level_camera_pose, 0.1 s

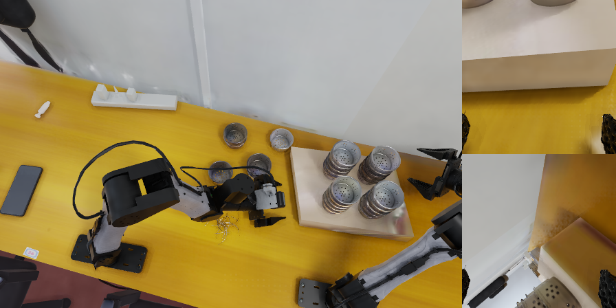R 534 858 364, -60 49 63, -9 75 -66, 94. L 140 910 274, 88 46 13, 7 15 -99, 94. Camera 946, 0 91 42, 100 0 0
R633714341440549563491575434094 L535727319588546513507515401094

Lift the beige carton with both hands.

R631716340440549563491574434094 L540729318588547511505514401094
